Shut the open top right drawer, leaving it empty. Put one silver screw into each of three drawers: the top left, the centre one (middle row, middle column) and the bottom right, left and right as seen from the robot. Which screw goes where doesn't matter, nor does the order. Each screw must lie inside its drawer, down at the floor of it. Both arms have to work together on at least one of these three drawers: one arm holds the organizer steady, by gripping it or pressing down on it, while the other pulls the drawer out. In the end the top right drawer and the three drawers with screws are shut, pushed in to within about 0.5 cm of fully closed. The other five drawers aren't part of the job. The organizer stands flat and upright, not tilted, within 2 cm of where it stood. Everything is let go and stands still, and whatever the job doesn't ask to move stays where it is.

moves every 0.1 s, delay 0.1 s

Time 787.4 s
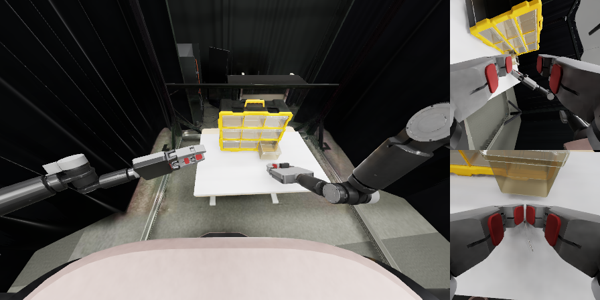C548 R575666362491571570599503510012e604535298 L477615346588509546521405478061e346583259 E500549

R498497501491502499500
R498497501492501500500
R498499500493501500500
R499498501495501499500
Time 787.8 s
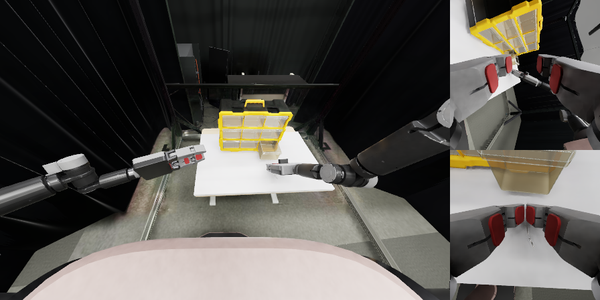C548 R575665361493580559600503507012e604526294 L477615346588509546521405478061e346583259 E500549

R499499500495501499500
R499499500494501500500
R499499500495501500500
R499498500495501499500
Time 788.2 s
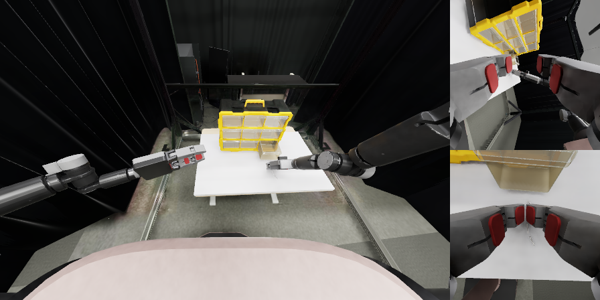C548 R574665361495585552600503505012e601522292 L477615346588509546521405478061e346583259 E500549

R499499499494501499500
R499498501497500500500
R499499501499500500500
hold
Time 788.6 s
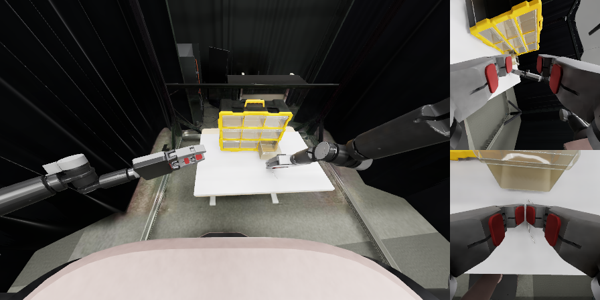C548 R574664360496588547600503504012e597520290 L477615346588509546521405478061e346583259 E500549

hold
hold
hold
R499500500500500500505
R499499499501500500505
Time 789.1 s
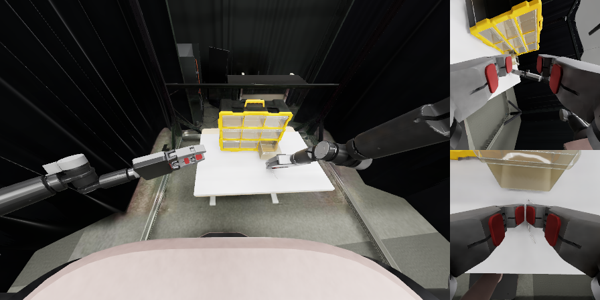C548 R573664360496588546600502504014e597520290 L477615346588509546521405478061e346583259 E500549

R497498498503499500506
R495498497504499500505
R493498495505499501506
R492498494506498502505
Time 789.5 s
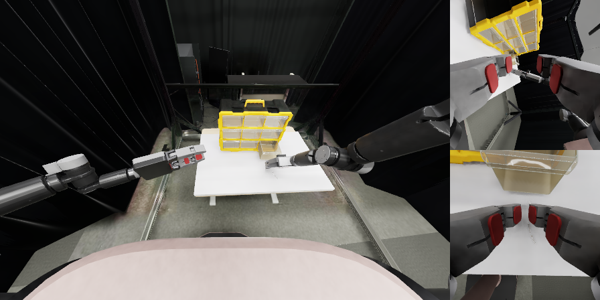C548 R572663361496586551600502506023e598520290 L477615346588509546521405478061e346583259 E500549

R491498492506498502507
R491498492507498501505
R491498491507498501506
R491498490507498501505
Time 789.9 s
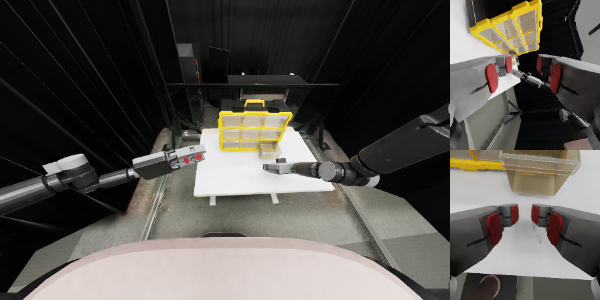C548 R569661358492580560600503509034e600523292 L477615346588509546521405478061e346583259 E500549

R491498491507498501506
R491499490507498501505
R491499490507498501506
R491500489506498501505
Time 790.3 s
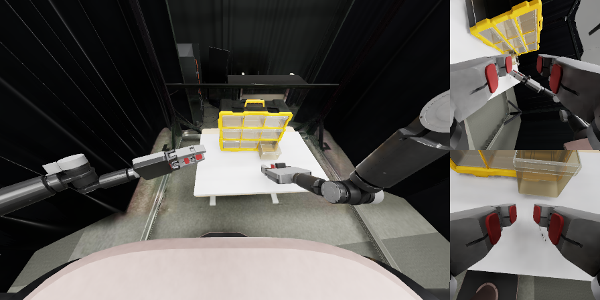C548 R565659355489572569599504511043e597529295 L477615346588509546521405478061e346583259 E500549

R492500489506498502507
R492500489507498501505
R492501487507498501506
R492501487506498501505
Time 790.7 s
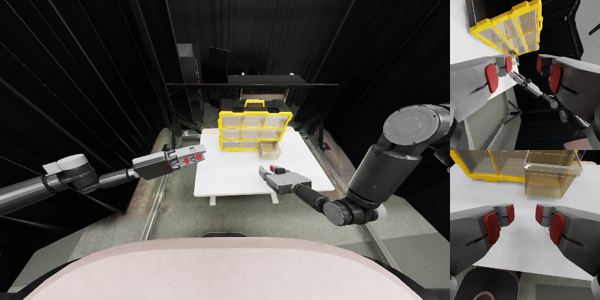C548 R562658352486564576599505515052e591538297 L477615346588509546521405478061e346583259 E500549

R493501487506498501507
R493501487506498501505
R493502486506498501506
R493502486506498501505
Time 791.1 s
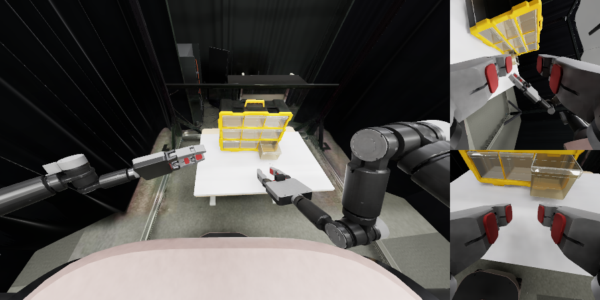C548 R559657347483555582598505518062e585551298 L477615346588509546521405478061e346583259 E500548

R494503485506498501507
R494503485506498501505
R496503490503499500500
R496503490503499501505
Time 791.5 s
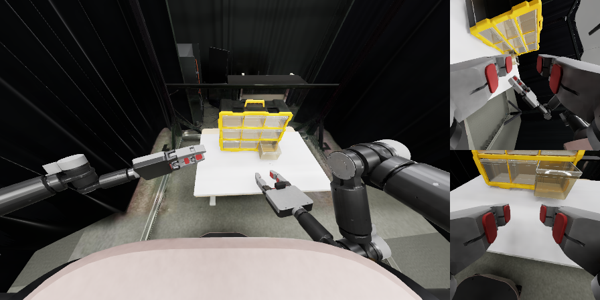C548 R557658341480548585598504521070e580566297 L477615346588508546521405478061e346583259 E500548

R495500488505498501505
R496503489503498501500
R496502489504499501505
R496501488506499501505
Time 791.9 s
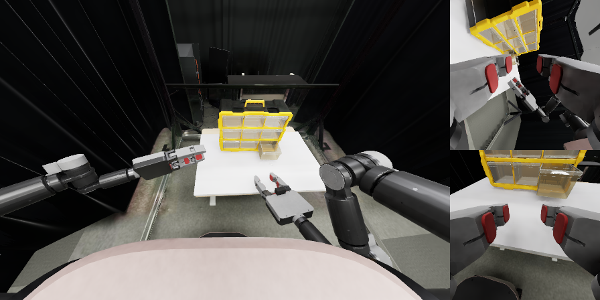C548 R556658337478542588597504523076e579576294 L477615346588509546521405478061e346583259 E500548

R496503488504499501500
R496503488504499501500
R496502486505499501500
R496502486505498501500
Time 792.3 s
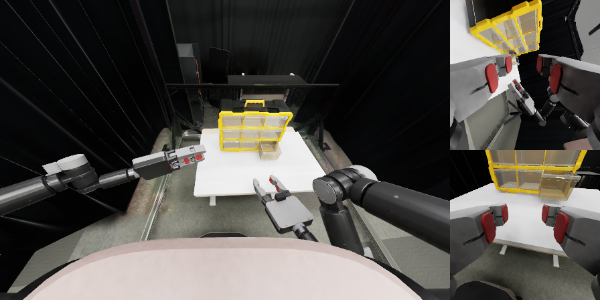C548 R554658333476535591597503525079e578587289 L477615346588508546521405478061e346583259 E500548

R496502486505498501500
R497502486505499501500
R497503485505499500500
R498502491
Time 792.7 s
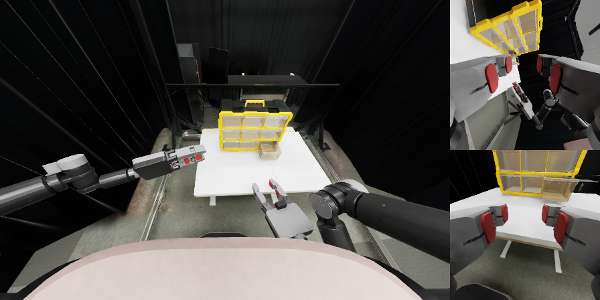C548 R553658327473527592596503527079e578597282 L477615346588508546521405478061e346583259 E500548

R498502491502499501500
R497501490504499501500
R497502489504499501500
R498502490503499501500
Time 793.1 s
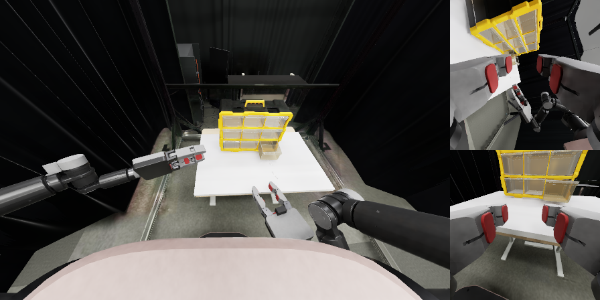C548 R551659323471521593596503529080e578603277 L477615346588508546521405478061e346583259 E500548

R499502493
R499501494502500500500
R498501493503500500500
R498502493503499500500
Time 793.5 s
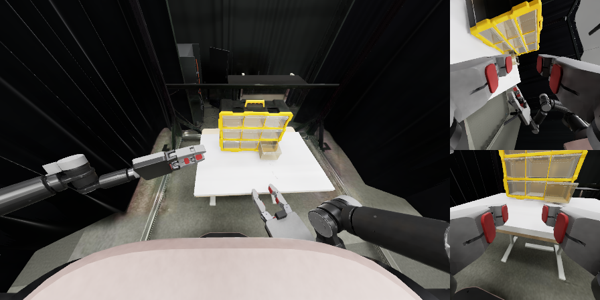C548 R551659320471518594596502530080e578606273 L477615346588508546521405478061e346583259 E500548

R499501494
R499501494502500501500
R499501495
R499501495502499500500
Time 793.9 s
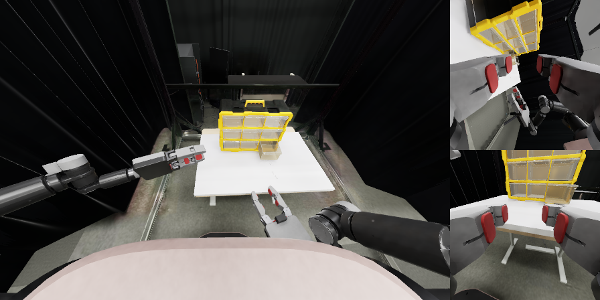C548 R550659318470515594595502530080e578609270 L477615346588508546521405478061e346583259 E500548

R499500496
R500500497
R500501497501500500500
R499501497
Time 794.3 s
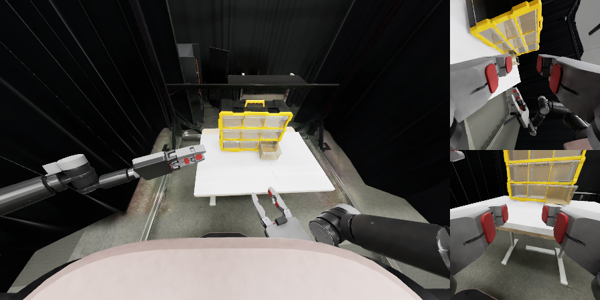C548 R550659316469513594595502531080e578610268 L477615346588508546521405478061e346583259 E500548

R499501497
R500500497501500500500
R500500497
R499501498501499501500
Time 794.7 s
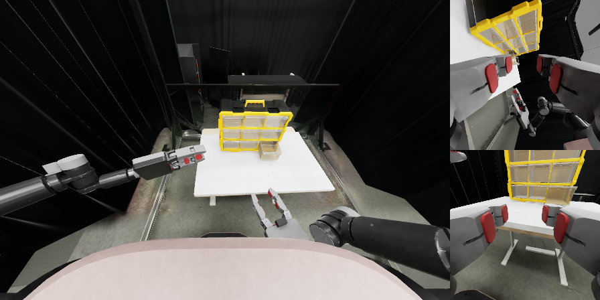C548 R550659315469512594595501531080e579611266 L477615346588508546521405478061e346583259 E500548

R499501498
R500500497501500500500
R500500497
hold
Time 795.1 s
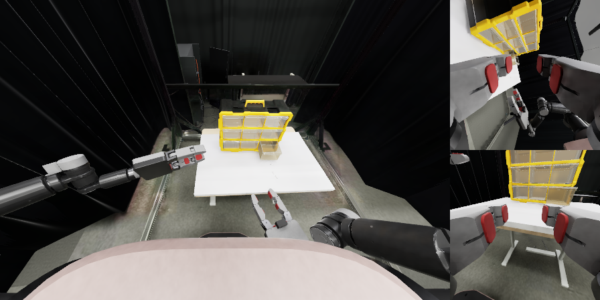C548 R549660314468510594595501532080e579612265 L477615346588508546521405478061e346583259 E500548

R500501499
R500501498501500500500
R499500497
R499500498501500500500
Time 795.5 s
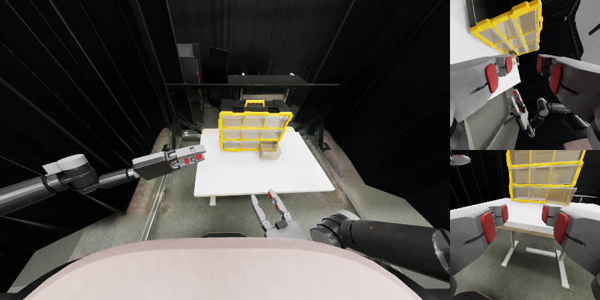C548 R549660313468509594595501532080e579613264 L477615346588508546521405478061e346583259 E500548

hold
hold
hold
hold
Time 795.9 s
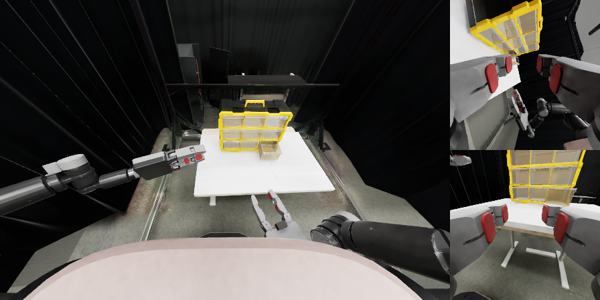C548 R549660313468509594595501532080e579613263 L477615346588508546521405478061e347583260 E500548

B504498500
B507494500
B511491500
B513488500
B513487500
B513486499
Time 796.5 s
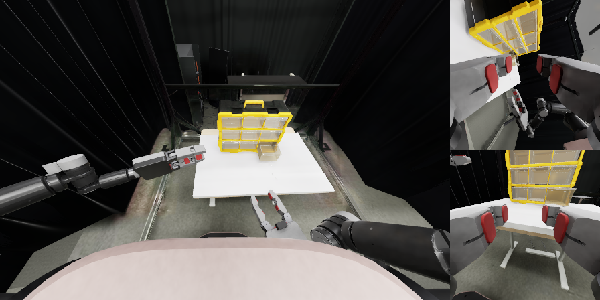C549 R549658311470509595595501530080e578612261 L477614346589508544520405477061e345582261 E500548

B513486499
B513486500
B514486500
B514486500
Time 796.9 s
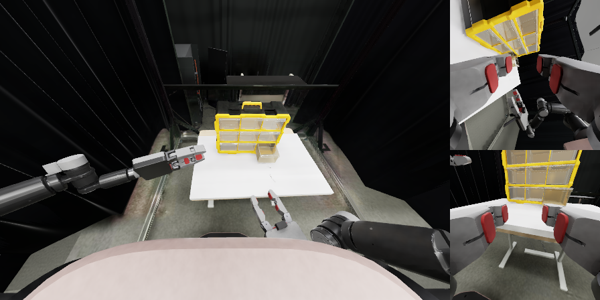C548 R551655312470509595595501530080e579609262 L479610347589508544520405477061e347578262 E500548

B514487499
B514487499
B513487500
B513486500
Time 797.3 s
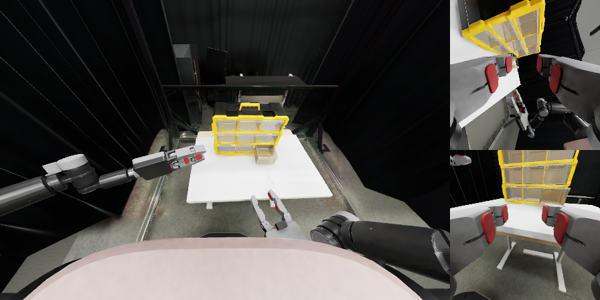C549 R545660310470509595595501530080e574614259 L473616344589508544520405477061e342584260 E500548

B513486500
B513486500
B514486499
B514486499
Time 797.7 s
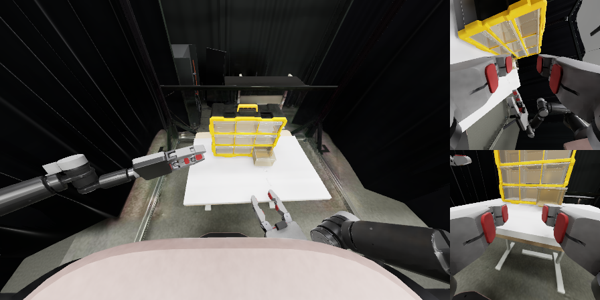C549 R548659311469509595595501531080e577613261 L476614345589508545520405477061e345582260 E500548

B514486500
B513486500
B513487499
B513487499
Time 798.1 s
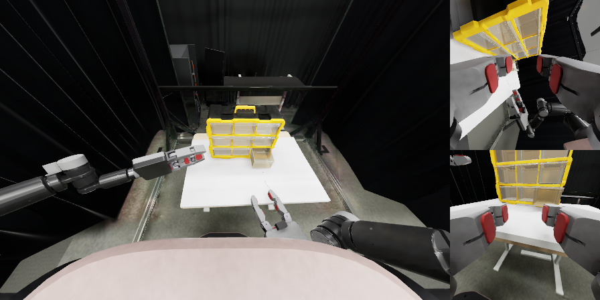C549 R548658312469509595595501531080e577612262 L476614347589508545520405477061e344582262 E500548

B513487499
B514486499
B514486500
B514486500
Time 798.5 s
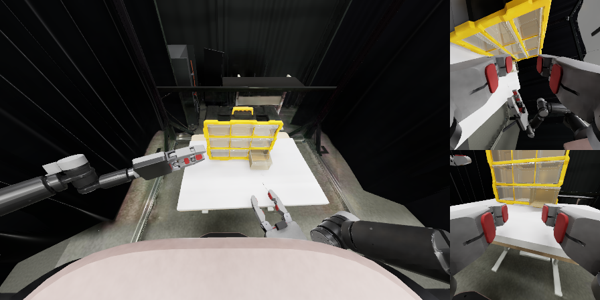C549 R547658313469509595595501531080e576612263 L474613347589508545521405477061e343581261 E500548

B514486499
B513486499
B513487499
B513487499
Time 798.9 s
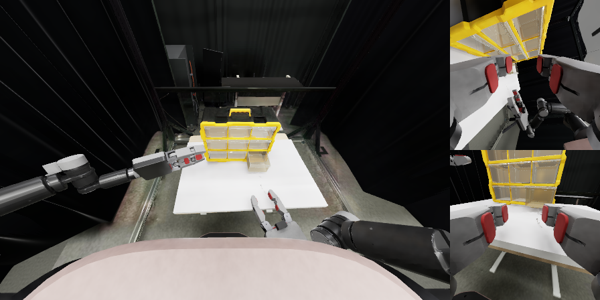C549 R552660312469509595595501531080e581614261 L480615346589508545520405477061e349583261 E500548

B513487500
B514486500
B514486499
B514486499
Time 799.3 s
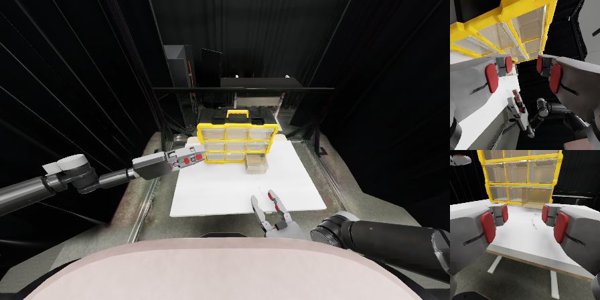C549 R547657310469509595595501531080e577611260 L475612344589508545520405477061e344580259 E500548

B514486499
B510490499
B506493500
hold
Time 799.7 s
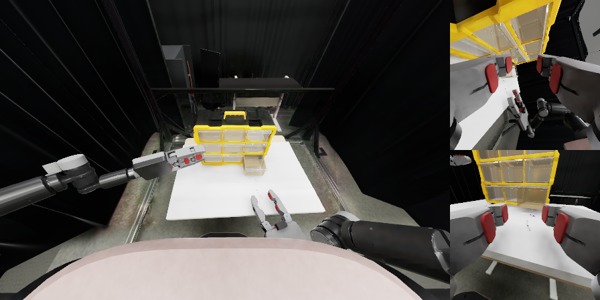C548 R553658311470509595595501530080e581612260 L481613345589508544520405477061e349581261 E500548

hold
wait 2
L506503498499500500506
L510505496498501500506
L512505494497501499500
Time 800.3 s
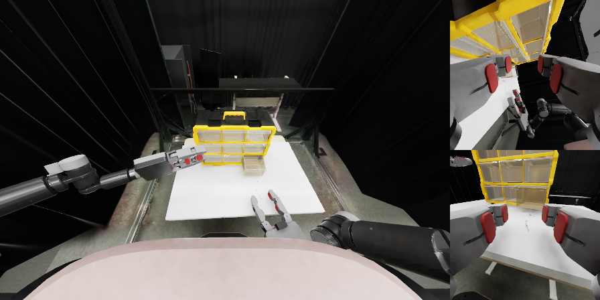C548 R552658311470509595595501530080e581612260 L482614345589509544520404478066e349582261 E500548

L512506495497501499500e505511500
L513507495497501499500e506512499
L510504497
L509504496498501500507
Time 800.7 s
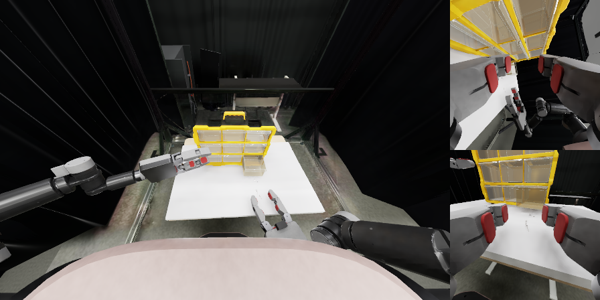C548 R552658311470509595595501530080e581612260 L487617343590510542519403482067e351586262 E500548

L511505495497501500507
L512505495497501499500e506509501
L512506494e506510500
L512506495498501499500
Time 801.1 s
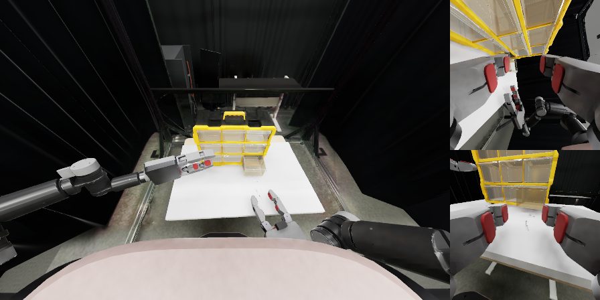C548 R552658311470509595595501530080e581612260 L491619341591511541518403485074e353587264 E500548

L510504495497501499500
L509504496498500500507
L511506495498501500507
L513506494497501499500
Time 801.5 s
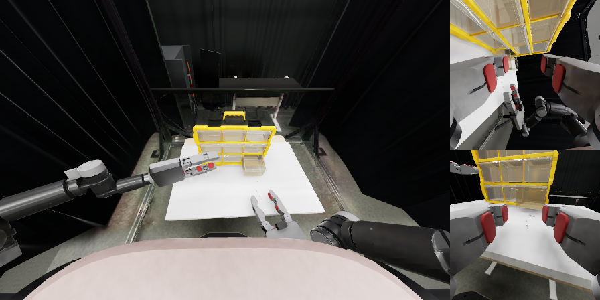C548 R552658311470509595595501530080e581612260 L495621339591512540518402488080e355589265 E500548

L512506495497501499500
L512506495497501499500
L509504497
L509504496498501500507
